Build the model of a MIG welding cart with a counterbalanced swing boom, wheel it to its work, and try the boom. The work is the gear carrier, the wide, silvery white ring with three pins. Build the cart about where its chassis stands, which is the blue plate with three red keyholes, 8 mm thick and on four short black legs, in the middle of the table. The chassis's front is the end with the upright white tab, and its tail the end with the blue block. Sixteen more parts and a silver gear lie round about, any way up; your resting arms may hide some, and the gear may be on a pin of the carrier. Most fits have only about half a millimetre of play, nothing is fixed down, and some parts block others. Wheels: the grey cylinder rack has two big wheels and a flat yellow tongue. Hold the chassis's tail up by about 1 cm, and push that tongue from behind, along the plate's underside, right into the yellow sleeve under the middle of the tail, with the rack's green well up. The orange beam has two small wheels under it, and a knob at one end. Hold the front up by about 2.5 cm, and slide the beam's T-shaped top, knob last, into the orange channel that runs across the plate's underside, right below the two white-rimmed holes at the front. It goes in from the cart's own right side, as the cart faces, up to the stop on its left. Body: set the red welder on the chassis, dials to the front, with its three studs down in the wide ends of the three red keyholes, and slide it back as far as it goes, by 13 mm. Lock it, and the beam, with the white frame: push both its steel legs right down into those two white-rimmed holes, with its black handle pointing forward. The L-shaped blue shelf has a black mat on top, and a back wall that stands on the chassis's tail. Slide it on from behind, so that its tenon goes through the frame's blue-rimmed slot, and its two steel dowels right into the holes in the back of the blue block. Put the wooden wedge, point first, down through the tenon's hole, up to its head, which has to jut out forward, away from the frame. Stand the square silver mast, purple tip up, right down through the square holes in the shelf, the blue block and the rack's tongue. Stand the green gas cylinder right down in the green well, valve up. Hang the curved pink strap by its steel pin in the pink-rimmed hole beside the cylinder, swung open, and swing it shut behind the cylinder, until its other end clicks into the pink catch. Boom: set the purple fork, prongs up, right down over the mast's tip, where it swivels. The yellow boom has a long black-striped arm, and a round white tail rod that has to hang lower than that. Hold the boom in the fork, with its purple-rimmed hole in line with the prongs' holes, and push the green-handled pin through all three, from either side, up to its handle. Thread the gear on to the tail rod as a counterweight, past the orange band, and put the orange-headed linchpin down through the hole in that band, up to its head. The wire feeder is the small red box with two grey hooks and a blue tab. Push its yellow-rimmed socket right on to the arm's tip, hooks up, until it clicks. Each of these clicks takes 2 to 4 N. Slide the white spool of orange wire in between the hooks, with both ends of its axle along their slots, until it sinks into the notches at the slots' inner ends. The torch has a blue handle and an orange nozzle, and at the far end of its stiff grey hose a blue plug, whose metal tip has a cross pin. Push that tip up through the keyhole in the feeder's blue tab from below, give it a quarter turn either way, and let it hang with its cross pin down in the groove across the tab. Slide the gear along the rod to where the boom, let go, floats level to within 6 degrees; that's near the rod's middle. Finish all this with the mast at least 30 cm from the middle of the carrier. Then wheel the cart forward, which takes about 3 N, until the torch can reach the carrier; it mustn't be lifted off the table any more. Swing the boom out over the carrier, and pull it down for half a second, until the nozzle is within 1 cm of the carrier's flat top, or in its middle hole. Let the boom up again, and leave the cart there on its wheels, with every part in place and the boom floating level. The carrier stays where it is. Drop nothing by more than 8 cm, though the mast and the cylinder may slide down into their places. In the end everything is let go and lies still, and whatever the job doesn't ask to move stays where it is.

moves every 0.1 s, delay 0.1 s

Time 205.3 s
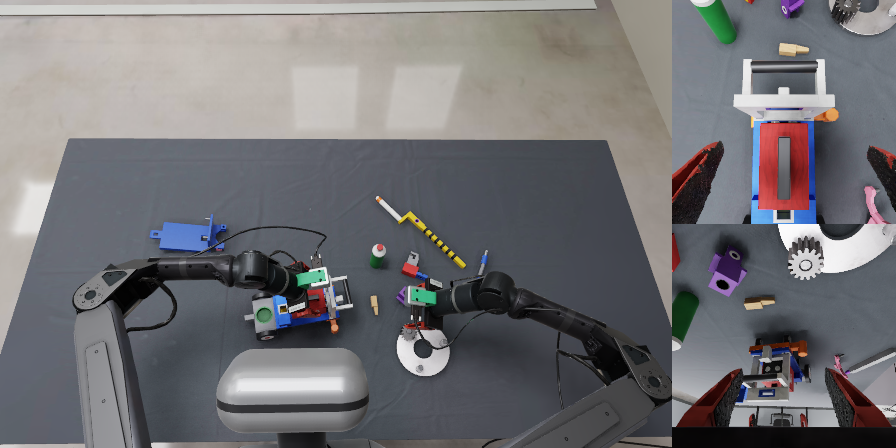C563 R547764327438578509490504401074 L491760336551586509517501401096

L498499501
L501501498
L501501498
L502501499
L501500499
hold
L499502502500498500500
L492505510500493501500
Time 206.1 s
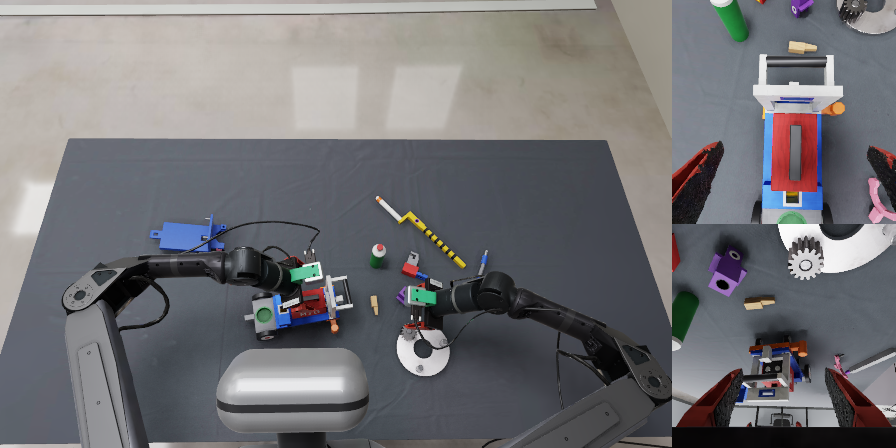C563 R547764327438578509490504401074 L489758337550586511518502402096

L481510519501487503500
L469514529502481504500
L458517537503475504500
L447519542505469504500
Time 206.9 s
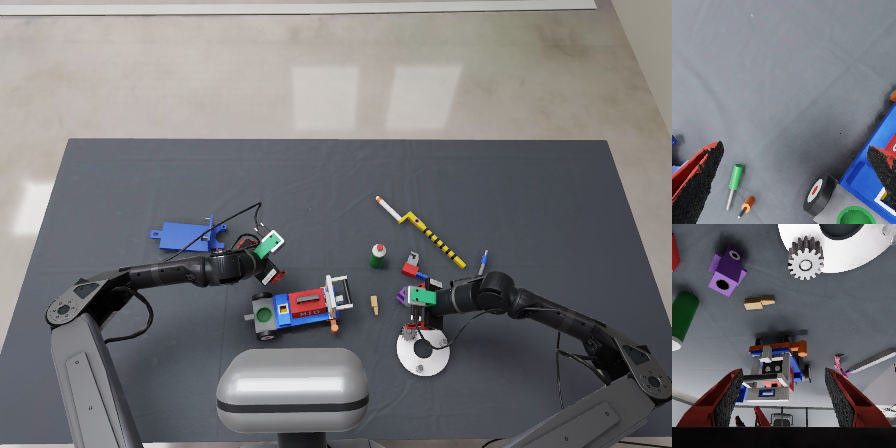C563 R547764327438578509490504401074 L461767361525585547575514435096

L424509530510466500500
L428506524511469500500
L436504518511473499500
L446502513509478499500
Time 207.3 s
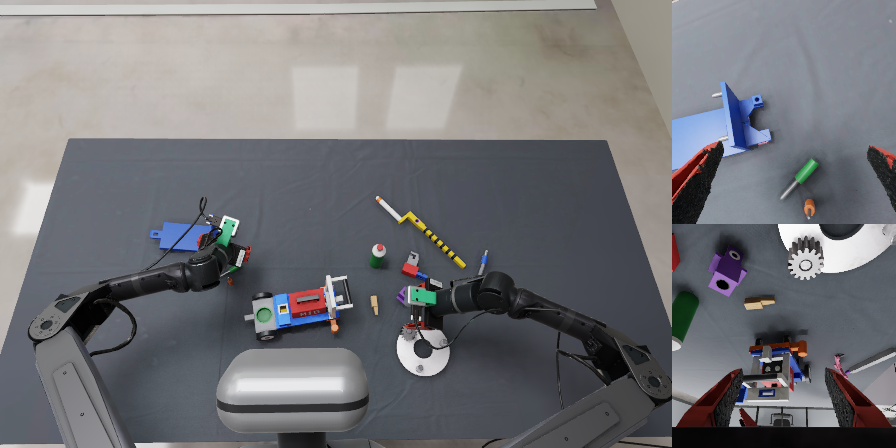C563 R547764327438578509490504401074 L434768373501575566596519478096

L457501508507483500500
L472501504505490500500
L487502501502496500500
L494502500
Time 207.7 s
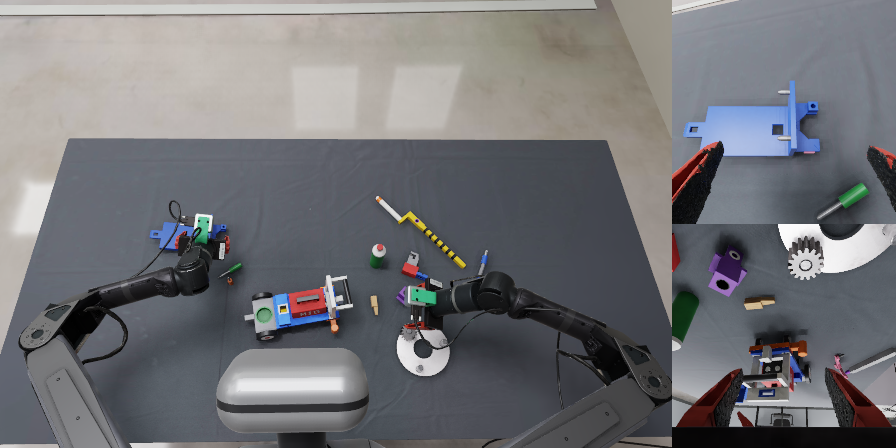C563 R547764327438578509490504401074 L421768376488569571598519498096

L497500500
L497500500
L497500500
hold
hold
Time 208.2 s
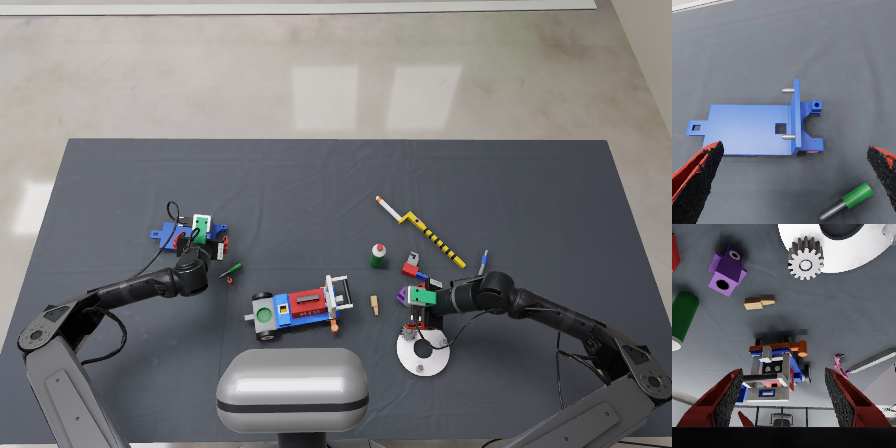C563 R547764327438578509490504401074 L420768376487569571598519499096

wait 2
L500515501
L500541501
L502552498
L506537494497501499500
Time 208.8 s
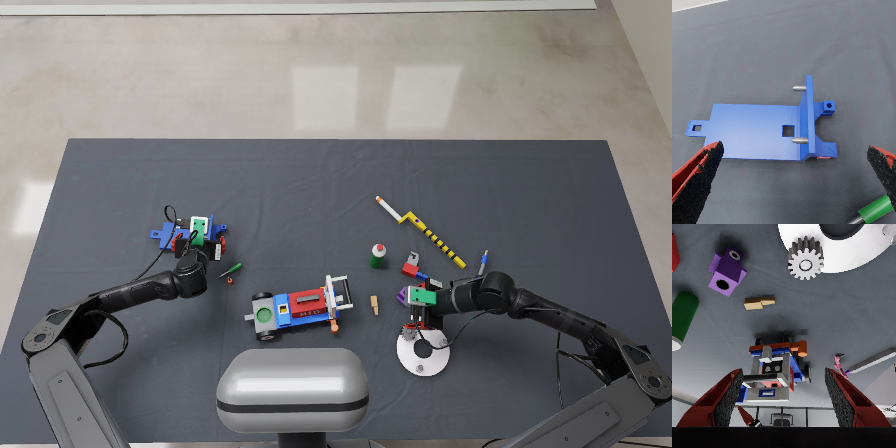C563 R547764327438578509490504401074 L417776377485567572598520501096

L509515496
L506501500
L504499501
L504499501
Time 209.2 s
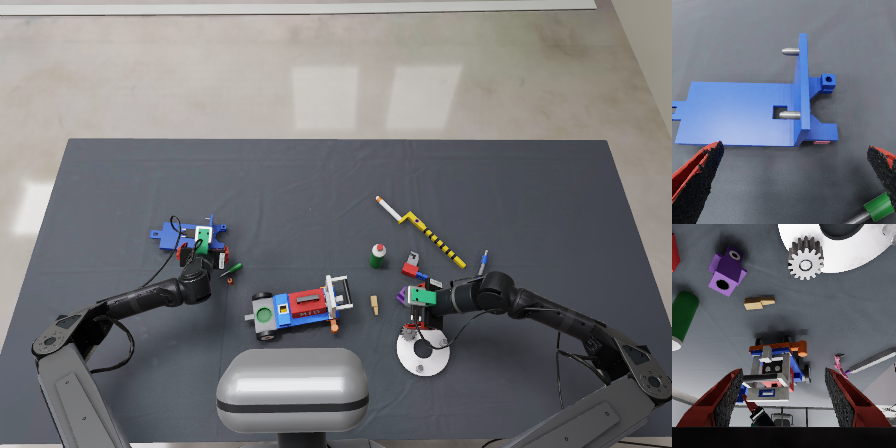C563 R547764327438578509490504401074 L418783376486570570598520500096

L504499501
L504499501
L503499500
L501499500
hold
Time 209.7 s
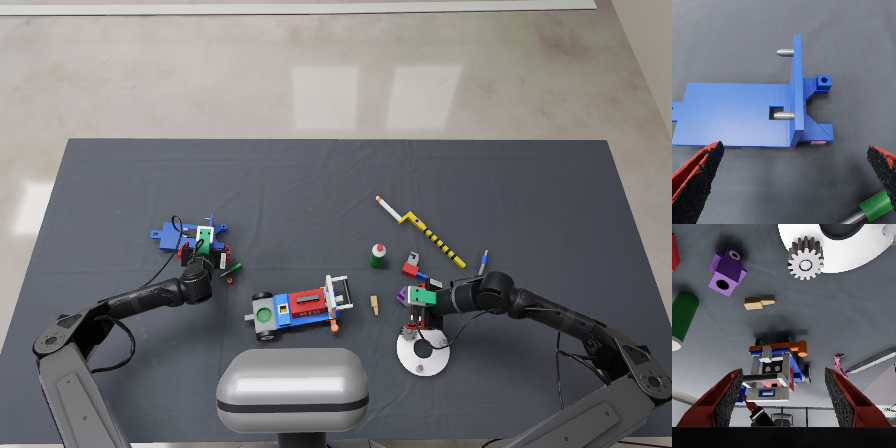C563 R547764327438578509490504401074 L419783376487570571598519500096

hold
L500500500500500500460
L500500500500500500460
L500500500500500500460
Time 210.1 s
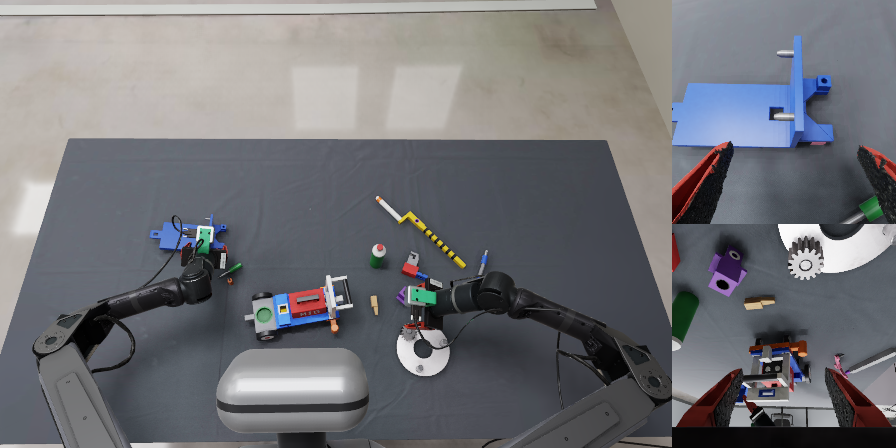C563 R547764327438578509490504401074 L419783376487570571598519500073

L500500500500500500468
L500500500500500500480
L500500500500500500492
hold
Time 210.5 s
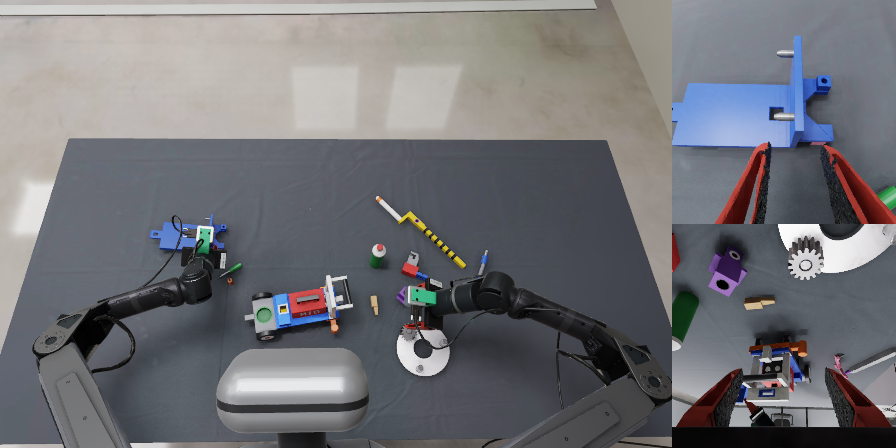C563 R547764327438578509490504401074 L419783376487570571598519500032

hold
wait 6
L500504505
L500507510
L500510512
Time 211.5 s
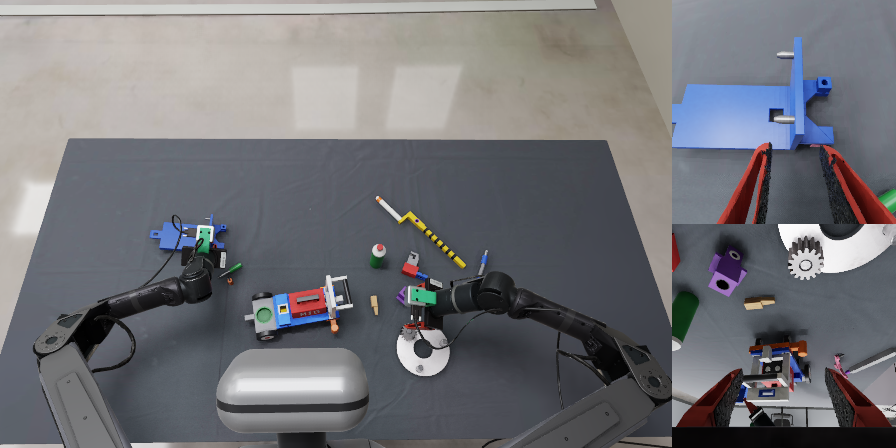C563 R547764327438578509490504401074 L418783377487569571598519500032

L502508508
L501509508
L500511509
L499513509
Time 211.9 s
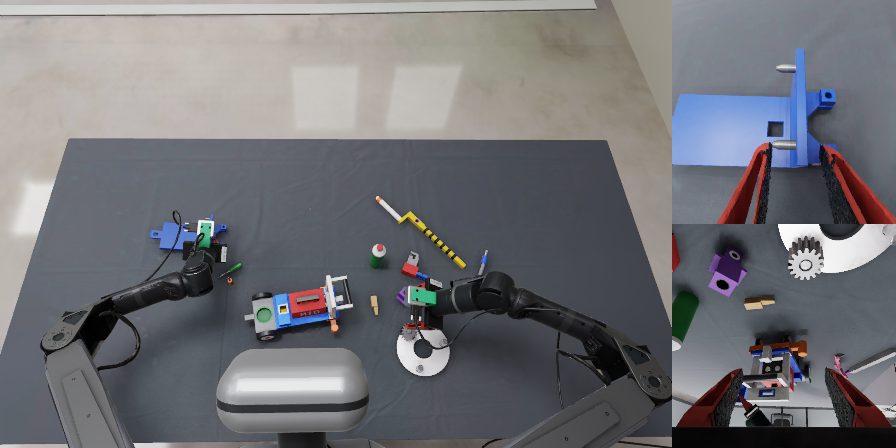C563 R547764327438578509490504401074 L418785381487569571598519500032

L500511506
L501508504
L501507503
L501505501
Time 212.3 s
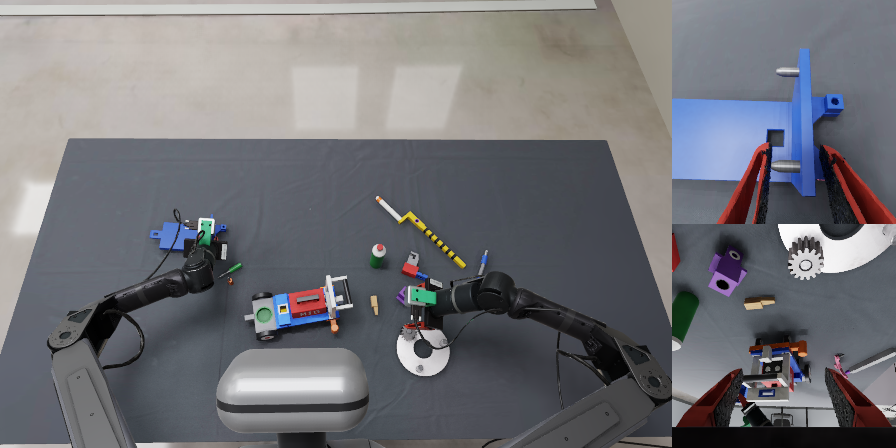C563 R547764327438578509490504401074 L417788384487569571598519501032

L501504500
L501503499500500501468
L500503499500500501468
L501503498500500500482
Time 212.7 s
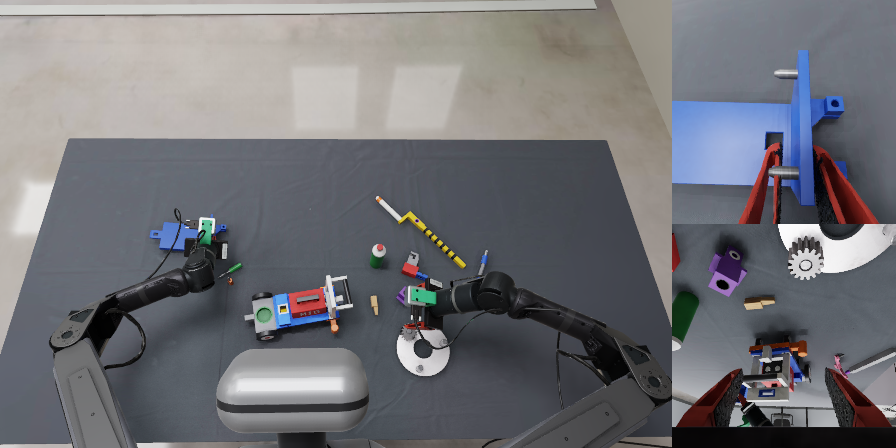C563 R547764327438578509490504401074 L418789385487569571598519500012

L501503498499500500495
L500503498499500501495
L500502499500500500495
L500497499
L500493499
L499482500
L499472500
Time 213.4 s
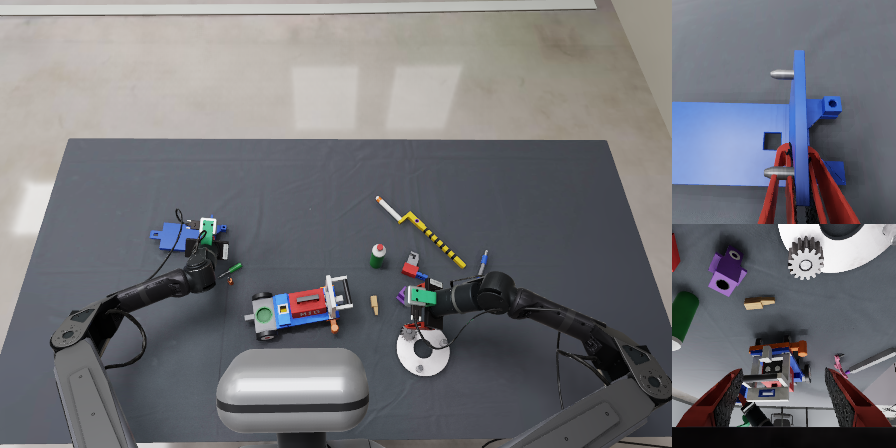C563 R547764327438578509490504401074 L418789385486569571598519500006

L498463503
L493455507503500502494
L493466508503500502494
L494479507503500501494
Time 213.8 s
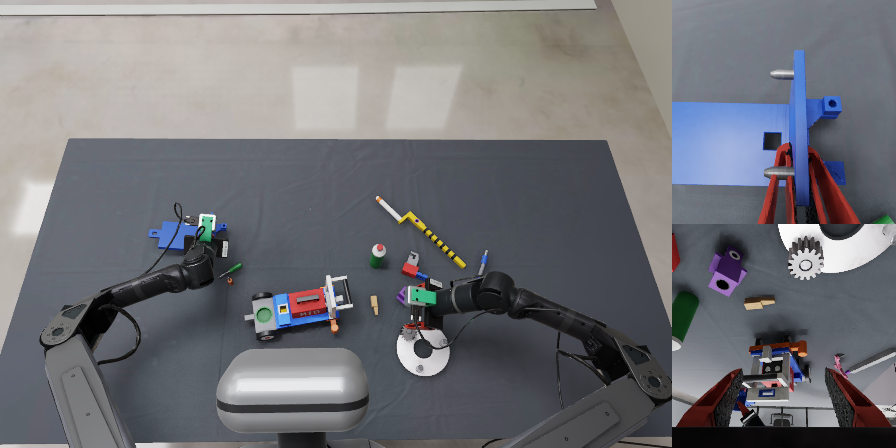C563 R547764327438578509490504401074 L420780383487571569598518499006

L495490504
L496492503
L496492504
L497492504
L497493504
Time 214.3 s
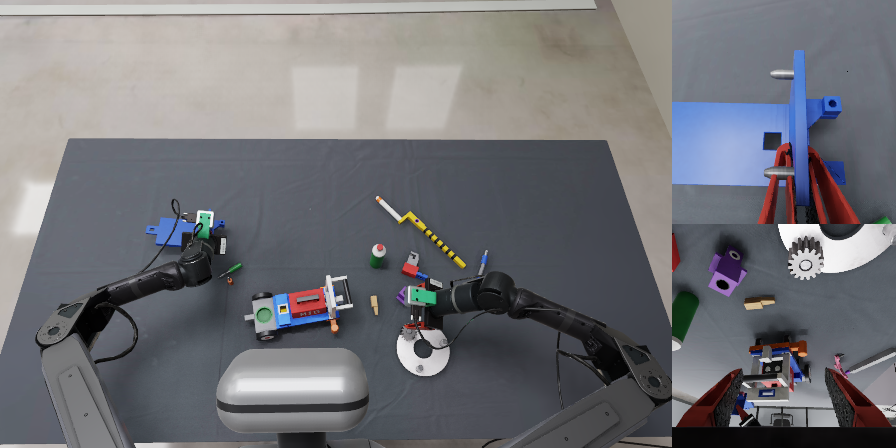C563 R547764327438578509490504401074 L419778383487570570598518499006

L498495503
L499497501
hold
hold
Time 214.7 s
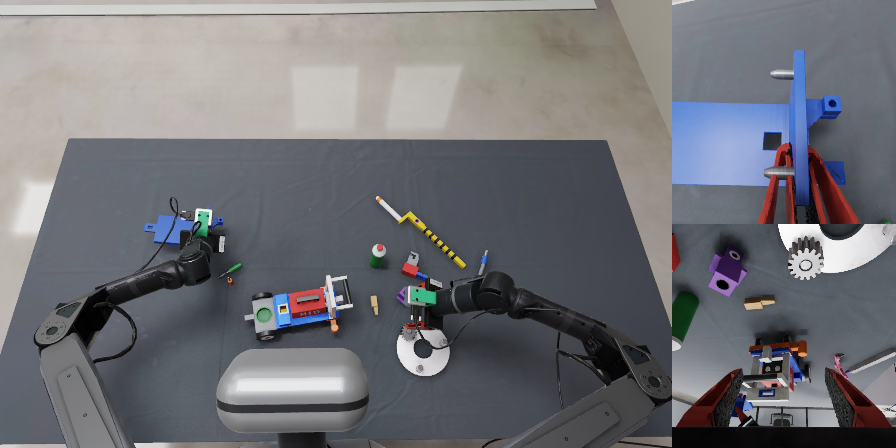C563 R547764327438578509490504401074 L418776384487569571598519499006

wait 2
R496495499499501502505 L501498498499499498494
R493490499499502504505 L503496496498498496494
R491487499499502505500 L504494494497497494494
R492487499499502505500 L504494495498498495494
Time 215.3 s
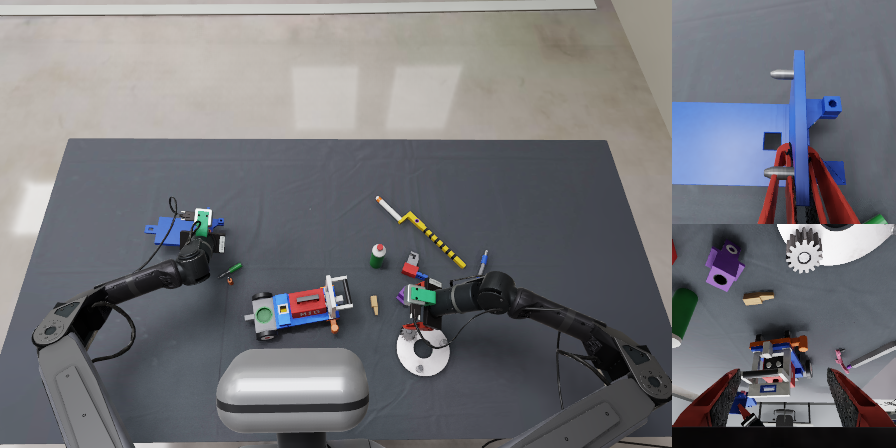C563 R545763327436576509488502401078 L419775383488571569599516500006

R491488499498502505509 L503494495498498495494
R490487499498502506509 L504494494497497494494
R489487499498503506505 L505493493497497493494
R489487498498503506500 L505492494497497493494
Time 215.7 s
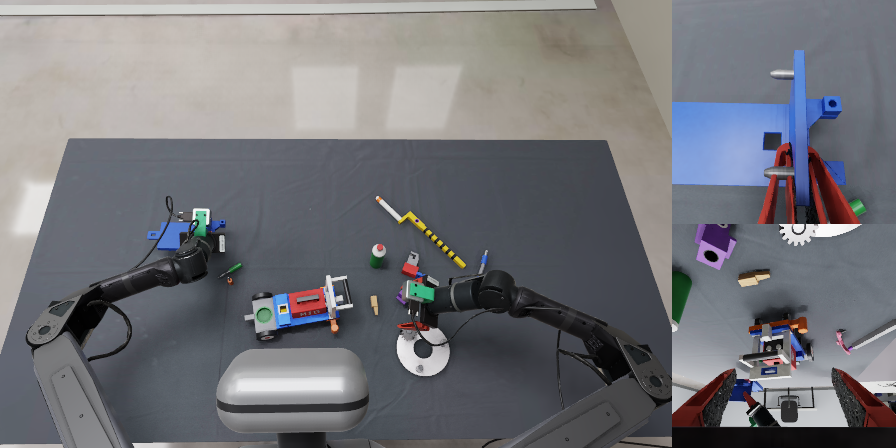C563 R542758327431572510485499401086 L421773381491574566600508503006

R489487498499502506500 L505492494497497493494
R492490498499502505500 L503494496498498495494
R492490498498502505508 L504494495498498495494
R490489498498503506508 L505494493497497493494
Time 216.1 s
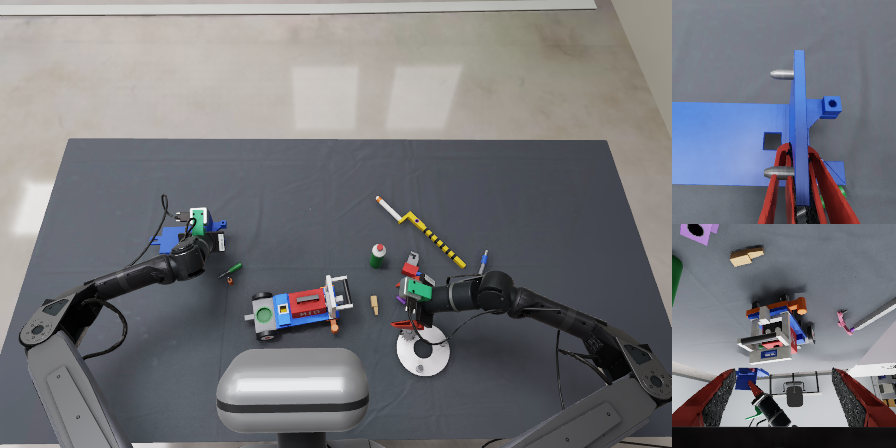C563 R538755327427567510482496402087 L422771379494577564600502506006

R488488499498503507505 L507492492497497492494
R488489498498503507500 L507491493497497492494
R489490498498503506500 L506492494497497493494
R482485496496504510500 L509488490495496489494
